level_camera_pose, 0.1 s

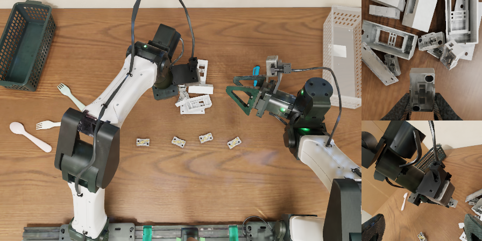R 136 671 326, -90 7 43, 37 65 66, 72. L -27 803 382, 18 97 18, 21 14 -97, 20. Camera 899, 1 94 33, 100 -1 0
R534668331410507543537565566072 L493701346518597518521514403020

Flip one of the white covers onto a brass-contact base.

R531666332407507537530573562072 L493699341535591522532511406014
